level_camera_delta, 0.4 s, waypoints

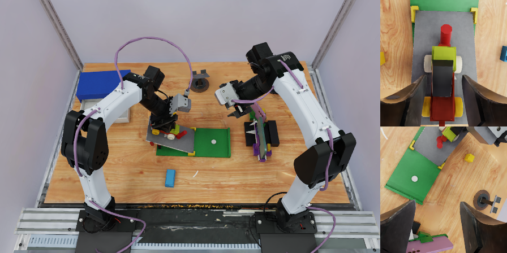R 99 689 497, -71 70 -4, -44 -40 80, 57. L -96 832 520, 55 84 -6, -3 -5 -100, 42. Camera 958, -2 85 52, 100 2 0

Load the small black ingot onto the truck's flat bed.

R499500499500500500501 L501497501502500498501
